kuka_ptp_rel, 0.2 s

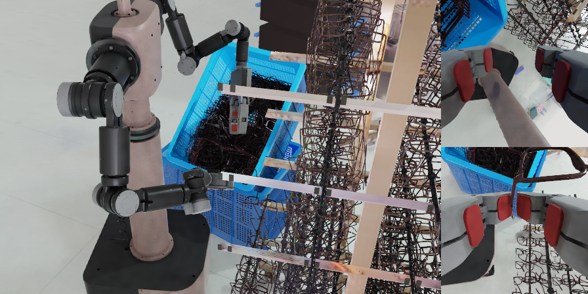R joints -88 62 -136 90 -114 40 -73, 317 -72 664, 15 73 -67, 99 -12 9, 9. L joints -107 -91 94 -106 -39 114 -47, 354 234 710, 0 -57 -82, 36 -77 53, 74. Camera 448 -1503 1821, -8 82 -56, 100 10 0

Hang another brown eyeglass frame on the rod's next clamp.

R: PTP_REL {A1 -0.42, A2 -1.05, A3 0.61, A4 0.82, A5 -0.37, A6 -0.37, A7 1.26}
R: GRIP(8.5)
L: PTP_REL {A1 -0.19, A2 -0.10, A3 1.48, A4 -0.42, A5 2.17, A6 0.73, A7 -1.96}
